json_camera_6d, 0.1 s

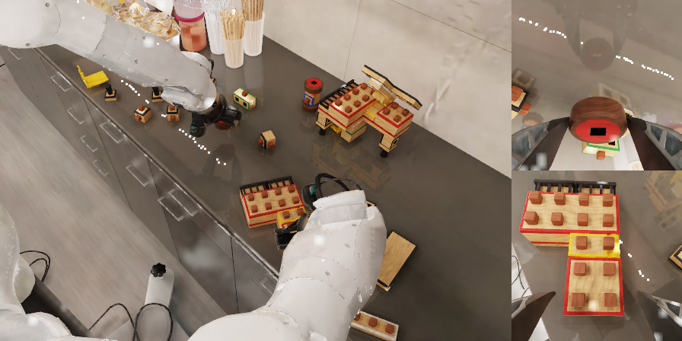R 98 125 833, -12 16 98, 97 -20 15, 74. L -86 -129 1055, 19 19 96, -92 -31 25, 51. Camera 807, 0 -63 -78
{"right": {"position": [0.098, 0.125, 0.833], "rotation": [-0.217, -0.967, 0.136, 0.969, -0.196, 0.149], "gripper": 0.074}, "left": {"position": [-0.086, -0.129, 1.055], "rotation": [-0.341, 0.933, -0.116, -0.920, -0.306, 0.245], "gripper": 0.051}}

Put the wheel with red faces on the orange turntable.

{"right": {"position": [0.098, 0.125, 0.833], "rotation": [-0.217, -0.967, 0.135, 0.969, -0.196, 0.149], "gripper": 0.075}, "left": {"position": [-0.098, -0.143, 1.062], "rotation": [-0.349, 0.930, -0.115, -0.916, -0.313, 0.252], "gripper": 0.010}}
